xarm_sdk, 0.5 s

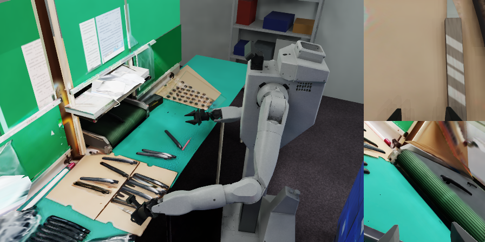R 491 -164 132, 89 44 7, 31 -74 60, 40. L 637 611 32, 60 -23 -76, -37 -93 -1, 33. Base. Camera 233 1611 1338, 13 -81 -56, -99 -16 0
right.set_servo_cartesian([491.4, -164.4, 131.7, 82.9, -53.0, 122.0])
right.set_gripper_position(375)
left.set_servo_cartesian([637.3, 611.0, 31.6, -179.4, -40.4, -22.2])
left.set_gripper_position(312)
base.move(0.0, 0.0, 0.0)

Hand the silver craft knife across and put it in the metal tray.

right.set_servo_cartesian([491.4, -164.4, 131.9, 82.8, -53.1, 122.0])
right.set_gripper_position(373)
left.set_servo_cartesian([633.0, 590.4, 27.1, -179.5, -40.0, -23.0])
left.set_gripper_position(316)
